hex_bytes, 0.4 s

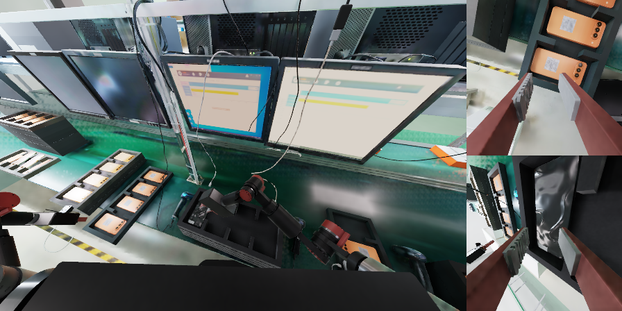R -137 615 294, -62 76 21, 72 65 -24, 34. L -736 640 249, 0 94 35, 100 0 0, 30. Base. Head 0 41. Camera 789, 0 68 73, 100 1 0

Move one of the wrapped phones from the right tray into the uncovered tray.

81F79E73C7EA80980F7E6800800800800800800923800800800800800
